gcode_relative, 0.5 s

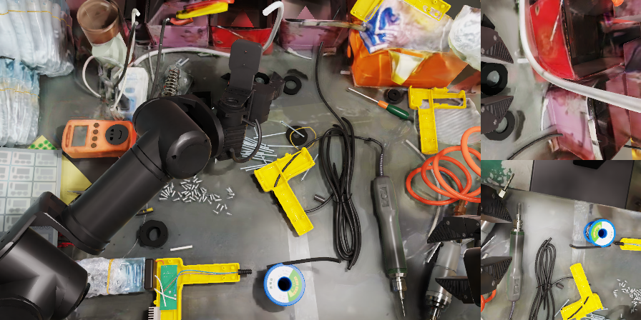R 239 -243 205, 6 20 -98, 98 16 10, 44. L 621 1 23, 75 -17 -64, -22 -98 0, 42. Camera 161 22 749, 35 2 -94, 5 -100 0

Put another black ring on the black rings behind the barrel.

T1 G91 G1 X0.0 Y0.0 Z0.0 A0.0 B0.0 C0.0 S44.1
T2 G91 G1 X-9.5 Y1.3 Z19.7 A0.0 B0.0 C0.0 S0.0
